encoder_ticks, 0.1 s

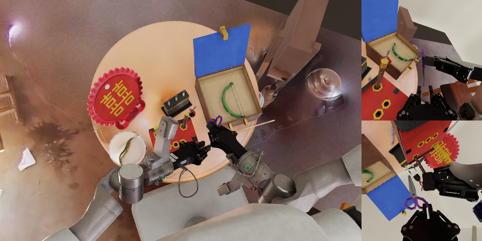R joints 24 59 -103 -120 -118 51 46, 302 -126 273, 90 27 -35, -3 82 58, 5. L joints -19 38 71 -103 -58 20 -7, 259 -92 222, 13 -87 -48, -75 -40 52, 18. Camera 141 28 1176, 22 -8 -97, -35 -94 0
2325,2723,871,687,704,2630,2575,5,1835,2475,2855,881,1392,2279,1966,18

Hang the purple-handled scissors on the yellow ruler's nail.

2325,2723,871,687,704,2630,2575,0,1829,2441,2857,894,1389,2304,1997,18
